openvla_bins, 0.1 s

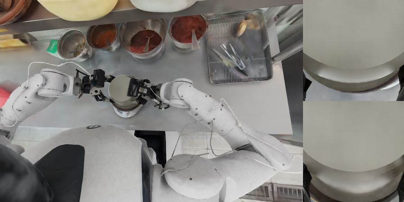R -91 -47 601, -84 -8 53, 18 -97 14, 102. L -182 -52 616, 84 6 53, 3 99 -17, 104. Camera 696, -15 -17 -97

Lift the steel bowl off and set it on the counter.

126 127 124 128 128 128 206 128 127 124 128 128 128 208
